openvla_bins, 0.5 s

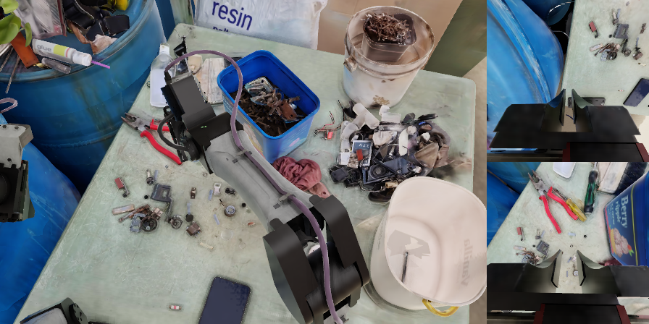R -104 -36 808, -27 -15 95, 92 -34 21, 32. L -389 85 680, 5 9 100, 99 9 -5, 13. Camera 815, 0 -49 -87

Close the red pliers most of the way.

86 114 151 133 117 115 94 128 128 128 128 128 128 38
